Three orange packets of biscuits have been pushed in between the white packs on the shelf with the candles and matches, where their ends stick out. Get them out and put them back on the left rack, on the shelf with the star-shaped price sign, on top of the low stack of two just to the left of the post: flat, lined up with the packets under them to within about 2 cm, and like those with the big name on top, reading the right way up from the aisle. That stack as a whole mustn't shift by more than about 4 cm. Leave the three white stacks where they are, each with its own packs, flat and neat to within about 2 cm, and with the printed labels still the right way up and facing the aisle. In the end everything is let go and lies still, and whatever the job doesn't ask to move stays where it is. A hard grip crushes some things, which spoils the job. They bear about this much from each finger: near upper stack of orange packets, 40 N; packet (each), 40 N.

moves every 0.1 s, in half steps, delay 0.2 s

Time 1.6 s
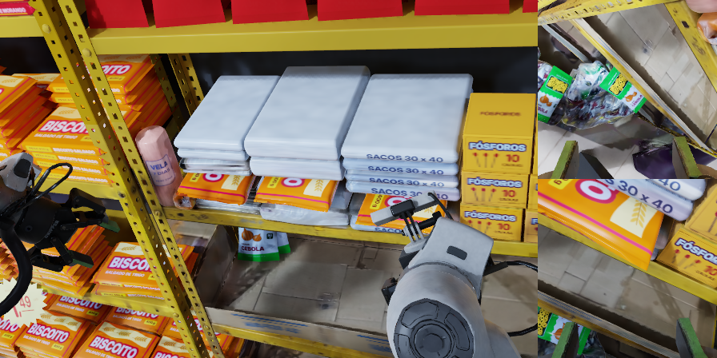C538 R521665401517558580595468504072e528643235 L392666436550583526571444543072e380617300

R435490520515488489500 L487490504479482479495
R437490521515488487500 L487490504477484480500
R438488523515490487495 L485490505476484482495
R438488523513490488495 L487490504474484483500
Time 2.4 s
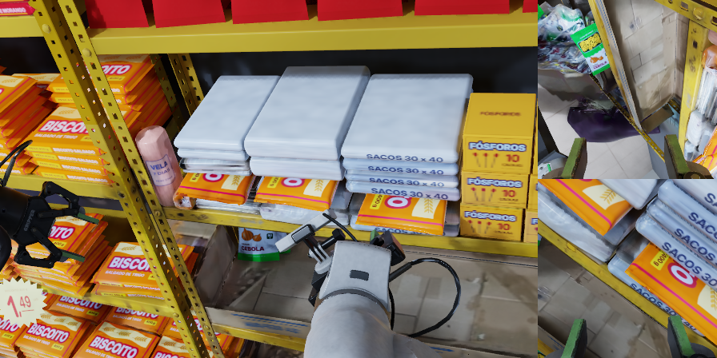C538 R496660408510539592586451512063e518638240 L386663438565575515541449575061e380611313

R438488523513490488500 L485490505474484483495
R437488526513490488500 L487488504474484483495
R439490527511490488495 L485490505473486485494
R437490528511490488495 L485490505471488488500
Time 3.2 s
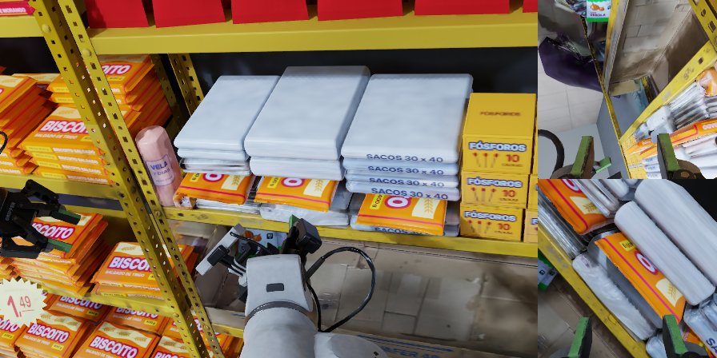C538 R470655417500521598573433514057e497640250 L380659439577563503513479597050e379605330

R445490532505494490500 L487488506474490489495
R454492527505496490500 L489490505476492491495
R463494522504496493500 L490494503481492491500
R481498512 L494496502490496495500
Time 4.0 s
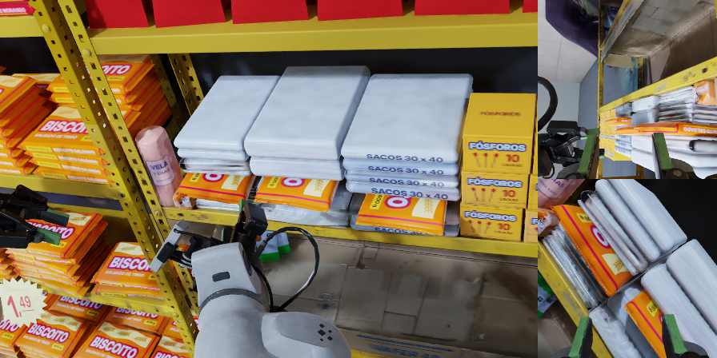C538 R453652425495514599564425514057e485643259 L376657440584554495500508600044e379604343

R486498509 L497496503493498496500
R487498506501498498500 L496496501493498496500
R488498508 L496498501493498498500
R488496510501498498500 L497498503493498498500
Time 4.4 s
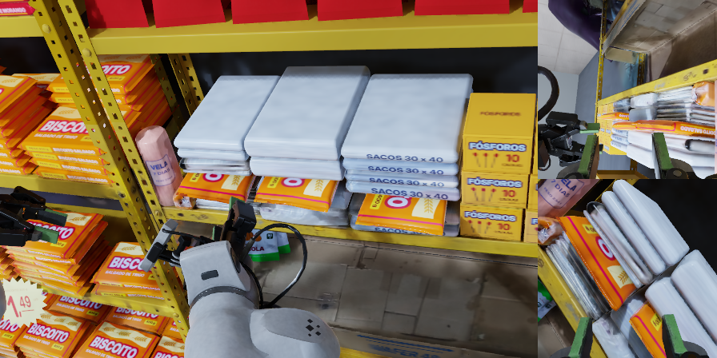C538 R450651427494513599562423513057e482644261 L375656440586551494499514599044e378604346

R492500507
R499502502
R500502500
hold
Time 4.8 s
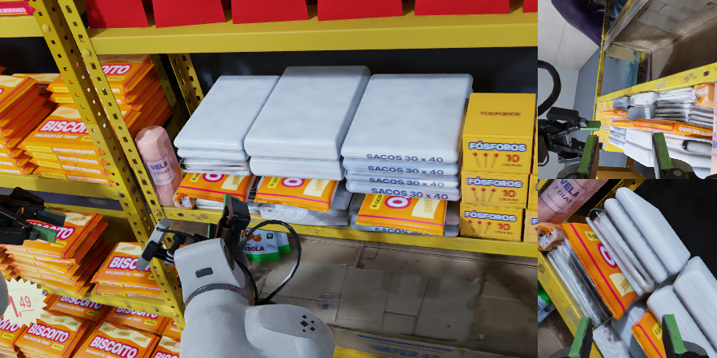C538 R448651428494512599561422513057e481644263 L375656440586551493498517598044e378604348

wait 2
R494510521504498484500
R485518540508496470500
R480520556510494465500
R478518557508494466500
R477516549507494467500
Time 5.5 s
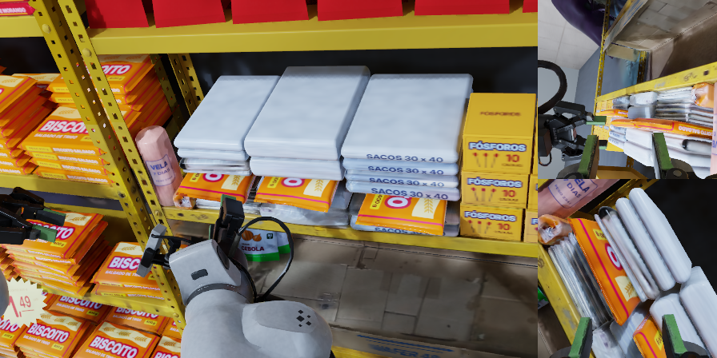C538 R446654434493509599546412511057e476647268 L375656440586550493498517598044e378604348

R479516548508494466500
R480518550509494468500
R482518551510496470500
R483510553508494466494
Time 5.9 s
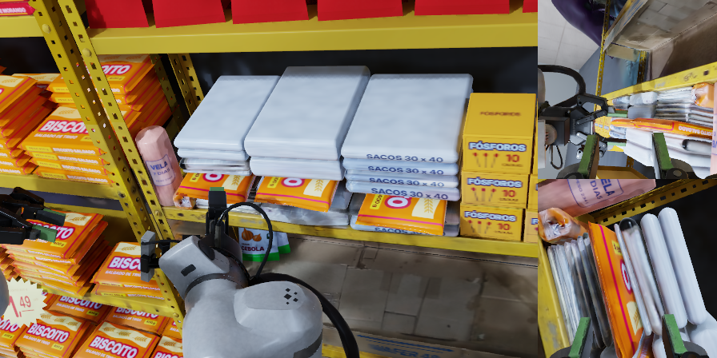C538 R442658444491506599523403508057e467654279 L375656440586550493498517598044e378604348

R487506559510494464494
R492504561504496480494
R490500557
R489496526
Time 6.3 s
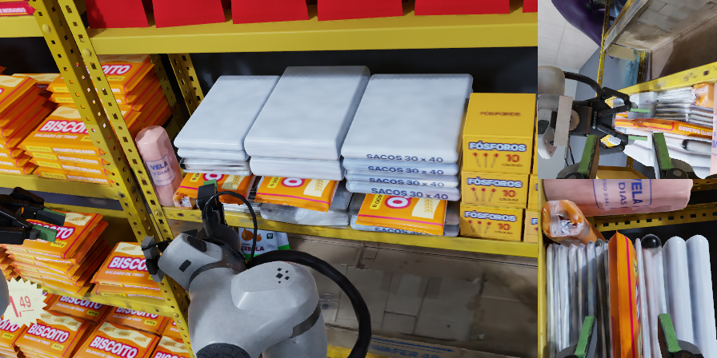C538 R440660454489503599502400504050e462661289 L375656440586550493498517598044e378604348

R497498505
R501502496
hold
hold
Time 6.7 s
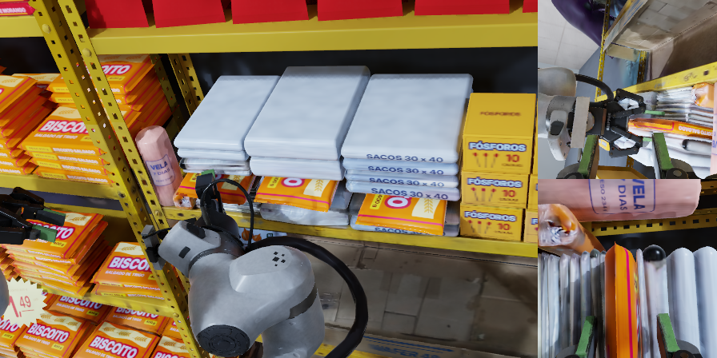C538 R439660459488503599502400504049e461661295 L375656440586550493498517598044e378604348

hold
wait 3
R500498500500500500460
R500498500500500500460
R500500500500500500460 L504500499491498499500
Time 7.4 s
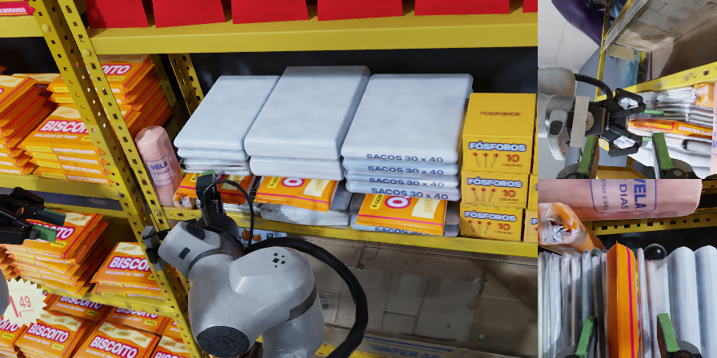C538 R439660459488503599502400504046e461661295 L375656440586550493498517598044e378604349

R500500500500500500464 L508502500483498499500
R500484500490500503474 L511502501479498498500
R500466500480500508475 L509500501477498499500
R499456498474500510476 L508500500477498499500
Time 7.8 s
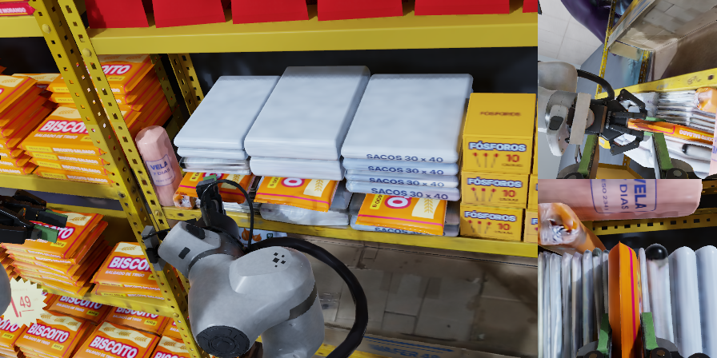C538 R439660459488504599502400504025e462658295 L376657440587549490497525597044e379604350

R499456496473500508476 L506500500479498500500
R497462497477500507490 L508500500479498500500
R496462499477500507490 L510500499479498498500
R496462501479498506490 L508500500479498498500
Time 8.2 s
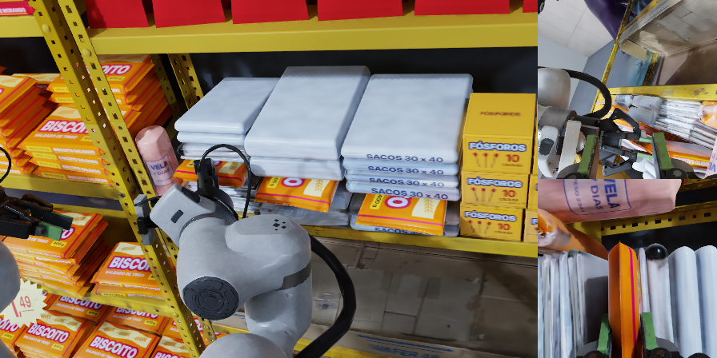C538 R440651459488522597510403523025e479631297 L378657440587546482496543590044e379605356

R496462499479498506490 L509502501479498498500
R492468494483498505490 L508500500477498499500
R491474490489498504490 L508498500477498499500
R488490483 L508500500479500500500
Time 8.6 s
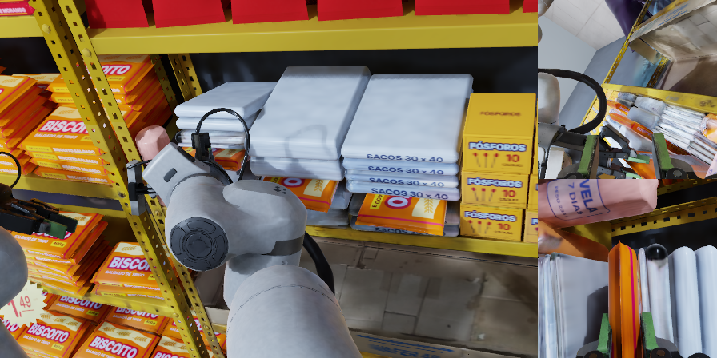C538 R440644460486536592515409538025e496615301 L379657440588541476495557582044e379606361

R487498477504500499490 L508500500479498500500
R489502476506502500490 L508500500479498500500
R490504476509502501490 L509500501479498498500
R490504474509500501490 L509500501479498498500
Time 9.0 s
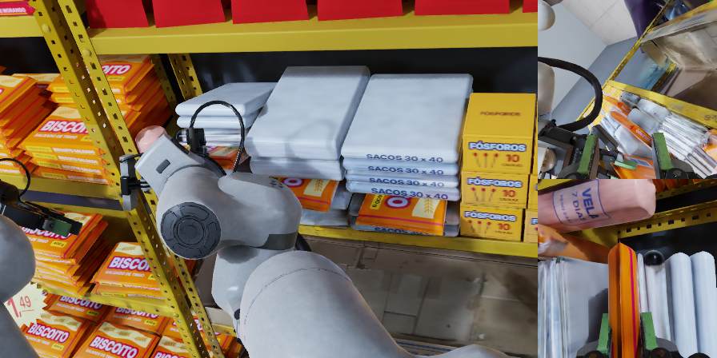C538 R438644456486536592515409538025e500613300 L381658439588537471495569572044e379607365

R489504472508500500490 L509500501479498498500
R489502470508500500490 L508500500479498500500
R487502471508500500490 L508498500479498500500
R489504470510500499490 L508500500481498500500
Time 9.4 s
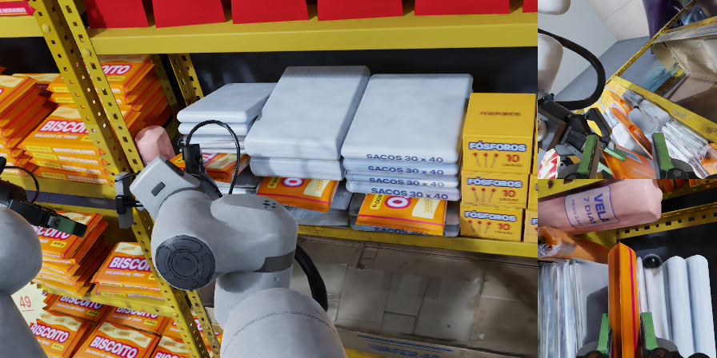C538 R436646451487532594515407533025e493618293 L383658439589531467495580560044e380608369

R489504470510500499490 L508500500481498500500
R488502466508500500490 L508500500481498500500
R487500464506498500490 L511498501483498499500
R487500464506498500490 L511500501483498499500
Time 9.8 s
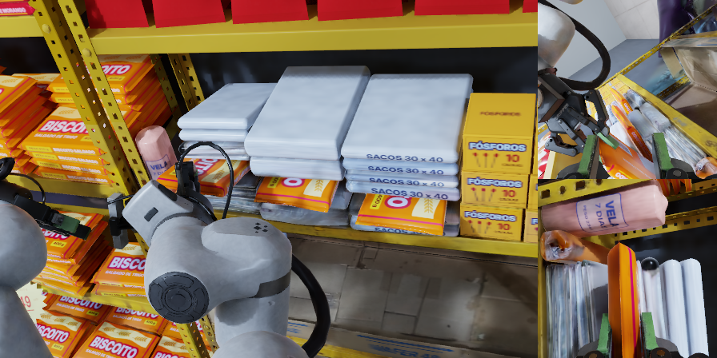C538 R434648446488526596513405528025e488623286 L385658439590526464494587548044e380609372

R489502466506500500490 L510500499483498499500
R488504466506500498490 L510500499483500499500
R487502464506500498490 L510500499485500500500
R489502464 L511500501485498500500
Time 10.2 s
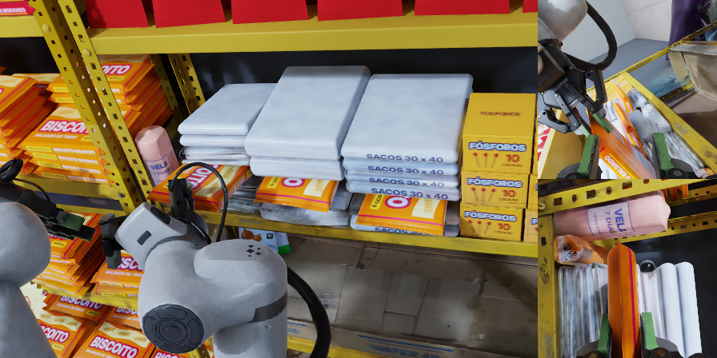C538 R432649439488523596512404525025e485628279 L386658439590520462495593537044e380609374

R489502464506500500490 L510500499485498500500
R487500464e497524463 L514500498481498500500
R487500464 L518500499479498498500
R487500464504500499490 L529500499472498498500
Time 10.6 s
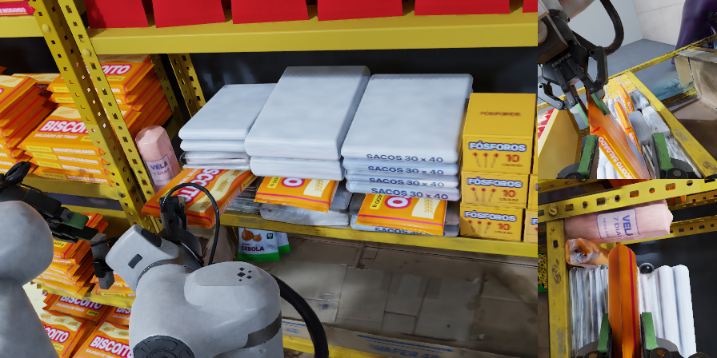C538 R429650433488521597512403522025e485631273 L388658439591516461495596528044e380610375

R489502464 L534500496466498498500
R489506464506500498490 L541500496472498498500
R488510462507498496490 L541500496479496500500
R488512462507498496490 L542498493484496501500
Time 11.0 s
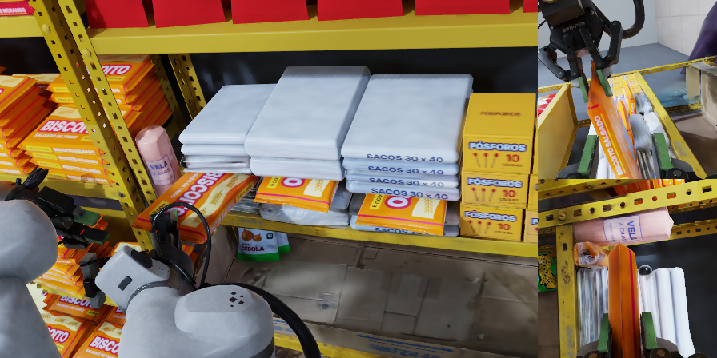C538 R427651427488519597511403520025e485636267 L394658438591507459496600508044e381610376

R487514464507500496490 L541496492485498500500
R491508478 L526500496492500500500
R492504480504500499490 L518502499496500501500
R494504481506498498490 L512498498496498501500
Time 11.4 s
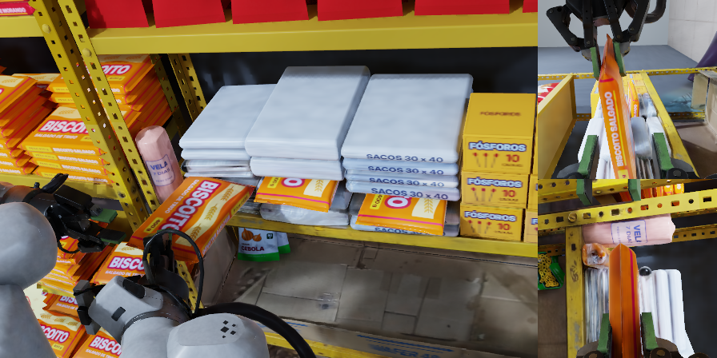C538 R425654420489515598507401516025e484642261 L402658437592501460497600495044e382609373

R494498479508498498490 L516498497494498500500
R495498483508500498490 L514500498
R496498487 L512500498
R498500486504500499490 L512500498496500501500
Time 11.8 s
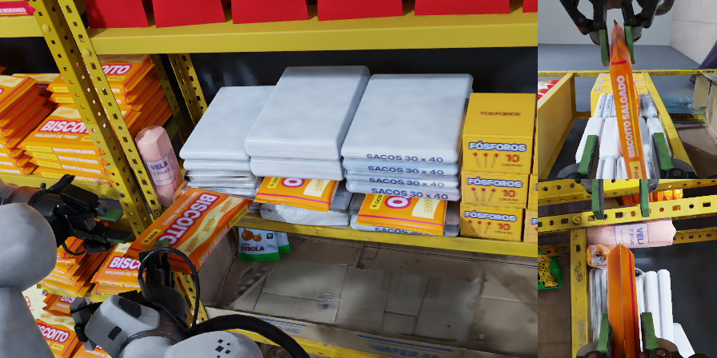C538 R423656416488512599505401513025e484646257 L404658437592500460497600492044e382608372

R497500484506500498490 L511500496
R498500486506500498490 L512500498
R498498494 L508500498
R502496499 L504498499
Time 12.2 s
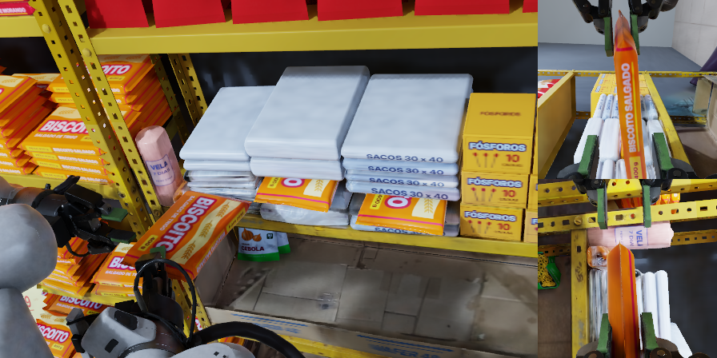C538 R422657414488510599504401511025e483649255 L405658436592499460497600491044e383608372

R502494499
R500494500
R499494498
R499494498
R499496498
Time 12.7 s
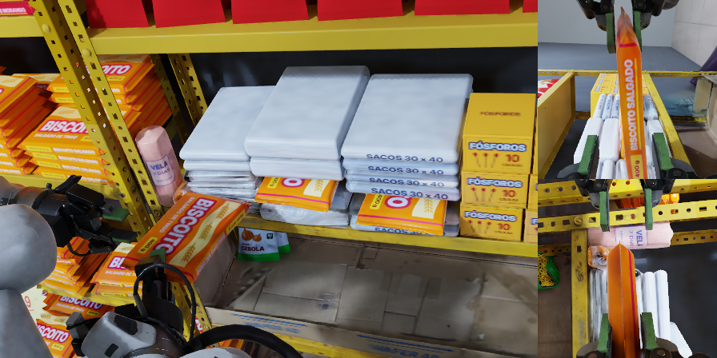C538 R422657414488510599504401510025e483650255 L406658436592499460497600491044e383608372

hold
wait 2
L526504490498504501500
L550506480498508499500
L566508476499510498500
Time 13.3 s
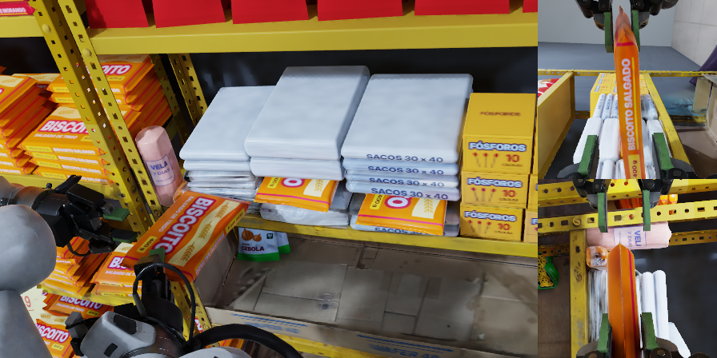C538 R422656414488510599504401510025e483650255 L406658436592499460497599490044e383608371

L558506478500510500500
L552502478
L551500476
L534500481500498500493
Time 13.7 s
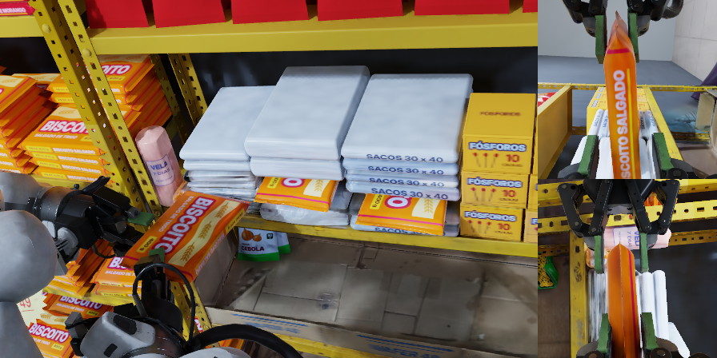C538 R422656414488510599504401510025e483650255 L420659431588499453496599490044e384606366

L515498489499498498493
L504500499500498500460
L502500501500500500464
L501498502500500500468
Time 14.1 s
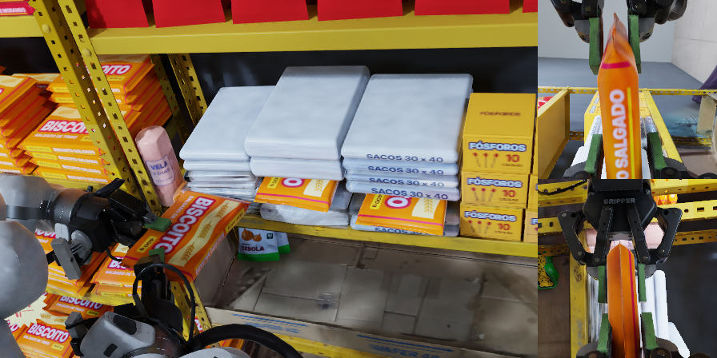C538 R422656414488510599504401510025e483650254 L424659428589499454496599490033e384605362

L500500500500500500476
R500500500500500500531 L500500500500500500476
R500500500500500500531 L500500500500500500476
R500500500500500500531
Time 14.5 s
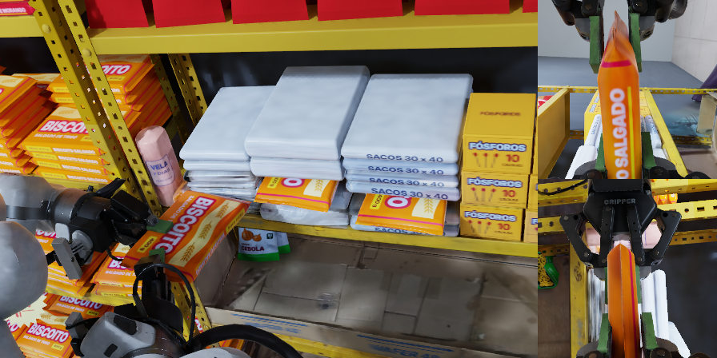C538 R422656414488510599504401510025e483650254 L424659428589499454496599490024e384605362

R498504501500500500523
R508506498500500500514 L471496507500496500490
R517504495500500500505 L444496515500492500490
R522502491 L426500517500488500490
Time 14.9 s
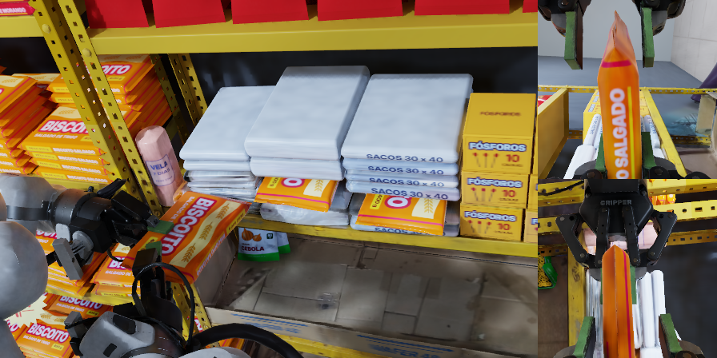C538 R422656414488509599504401510054e484650254 L424659429589499455496599490024e384605362

R521502487 L431502515500488500490
R520502490 L440512510501484502490
R521502494 L439518504502482501490
R531498499500502506500 L442530495503478503490
